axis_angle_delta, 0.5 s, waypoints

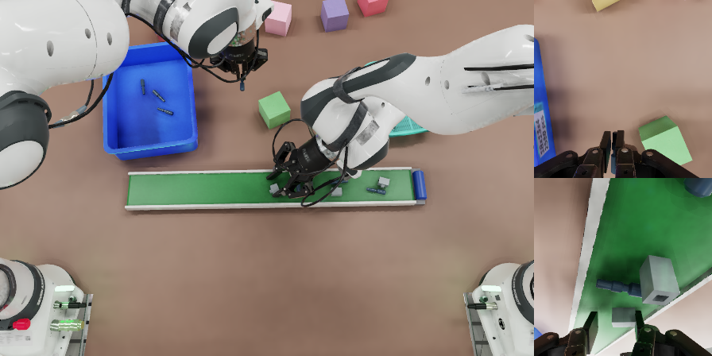R 253 -1 44, -25 67 -70, -94 -35 0, 39. L 504 77 134, 5 0 -100, 4 -100 0, 7. Camera -86 0 1038, 34 2 -94, 0 -100 -2

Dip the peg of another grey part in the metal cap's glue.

right position: 4.7 -6.3 5.2; rotation: -0.23 -0.61 0.76 20.6
left position: -6.4 -0.9 -1.4; rotation: 0.02 0.10 0.99 4.8; gripper: 0.0
